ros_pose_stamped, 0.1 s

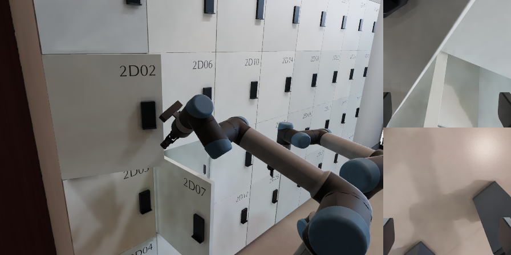R 328 -248 207, -3 4 -100, -67 -74 -1, 85. L 442 404 545, 77 -17 -62, 13 -90 41, 85. Camera -333 959 888, 73 -62 -30, -65 -76 0
right_pose: {position: {x: 0.3279, y: -0.2475, z: 0.2074}, orientation: {x: -0.934, y: 0.357, z: 0.020, w: 0.011}}
right_gripper: {position: 0.0849}
left_pose: {position: {x: 0.4420, y: 0.4035, z: 0.5449}, orientation: {x: 0.887, y: 0.149, z: 0.406, w: 0.164}}
left_gripper: {position: 0.0847}

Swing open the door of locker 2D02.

right_pose: {position: {x: 0.3278, y: -0.2475, z: 0.2073}, orientation: {x: -0.934, y: 0.357, z: 0.020, w: 0.011}}
left_pose: {position: {x: 0.4489, y: 0.3768, z: 0.5285}, orientation: {x: 0.884, y: 0.229, z: 0.383, w: 0.139}}
left_gripper: {position: 0.0850}
